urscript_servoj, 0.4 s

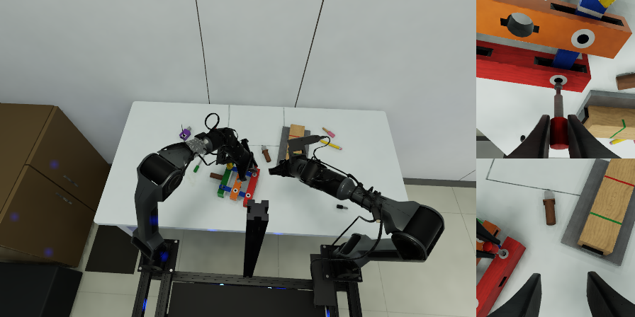R joints 48 74 -49 -32 41 54, 273 -123 191, 55 14 -82, 24 -97 0, 37. L joints -33 111 -77 -34 48 -103, 299 -9 106, -3 -52 -85, 100 -2 -2, 14. Camera -179 21 1016, 49 3 -87, 4 -100 -1
servoj([0.8414, 1.2986, -0.8559, -0.5575, 0.7184, 0.9350]) # right
rq_move(161) # right
servoj([-0.5803, 1.9404, -1.3456, -0.6017, 0.8291, -1.7924]) # left
rq_move(220) # left

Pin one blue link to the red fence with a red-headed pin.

servoj([-0.5793, 1.9489, -1.3266, -0.6195, 0.8025, -1.7656]) # left
rq_move(226) # left
